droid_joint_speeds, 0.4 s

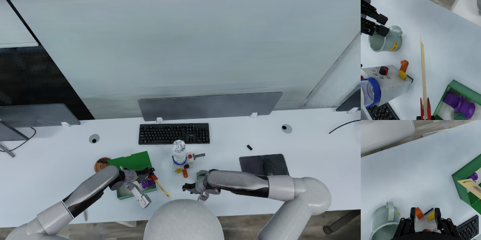R joints 94 49 -100 -127 -1 5 59, 287 -31 153, 8 39 -92, 26 88 39, 34. L joints -98 71 111 -119 3 -8 -44, 375 159 145, 25 -49 -84, -52 67 -54, 16. Camera 55 -5 1252, 50 0 -87, -4 -100 -2

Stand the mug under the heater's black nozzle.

[0.12, -0.38, -0.19, 0.02, -0.15, 0.72, 0.41, 0.52, 0.09, 0.36, 0.07, -0.14, -0.01, 0.44, 0.19, 1.00]
